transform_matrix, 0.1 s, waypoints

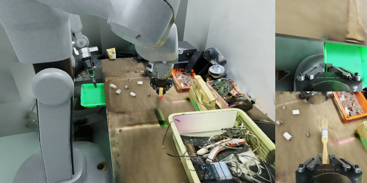R 437 -62 91, 20 47 -86, 92 -39 0, 17. L 151 342 -64, 20 -54 -82, -3 -84 55, 5. Camera 152 -798 600, 20 82 -54, 97 -23 0
right matrix: 0.333 0.921 0.202 0.437 0.793 -0.389 0.469 -0.062 0.510 0.004 -0.860 0.091; gripper: 0.017
left matrix: 0.980 -0.029 0.199 0.151 0.086 -0.835 -0.543 0.342 0.182 0.549 -0.816 -0.064; gripper: 0.005

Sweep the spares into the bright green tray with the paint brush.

right matrix: 0.221 0.967 0.129 0.441 0.845 -0.256 0.469 -0.048 0.486 0.006 -0.874 0.080; gripper: 0.000
left matrix: 0.973 -0.050 0.223 0.159 0.087 -0.820 -0.566 0.314 0.211 0.570 -0.794 -0.064; gripper: 0.000
